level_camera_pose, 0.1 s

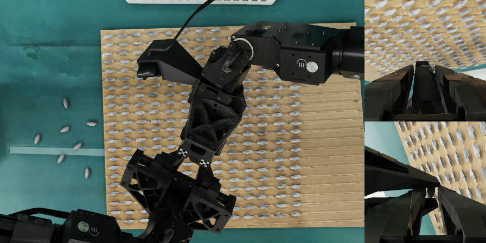R 2 592 -15, -31 72 -62, 32 69 65, 6. L -4 592 -27, 24 83 50, -90 0 44, 17. Camera 686, -3 100 5, 100 3 0
R501648246469572438532569565006 L499648243524583550410500544017

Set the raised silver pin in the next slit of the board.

R501648246469572438532569565003 L500647243526583549410501544030
